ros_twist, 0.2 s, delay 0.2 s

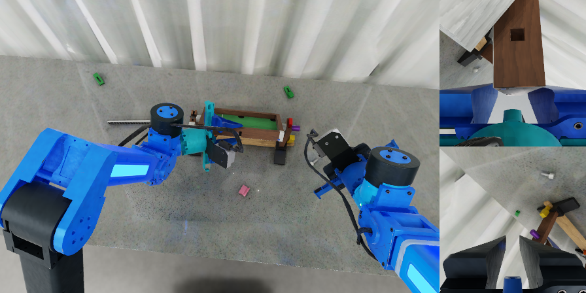R 369 -254 184, 77 -1 -64, -43 73 -52, 18. L 428 -31 139, 35 -88 -31, 60 -5 80, 37. Camera 138 -2 750, 38 2 -92, 4 -100 0

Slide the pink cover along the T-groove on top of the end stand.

right_twist: {linear: {x: 0.000, y: 0.000, z: 0.000}, angular: {x: 0.00, y: 0.00, z: 0.00}}
right_gripper: {position: 0.018}
left_twist: {linear: {x: 0.000, y: 0.000, z: 0.000}, angular: {x: 0.00, y: 0.00, z: 0.00}}
left_gripper: {position: 0.037}
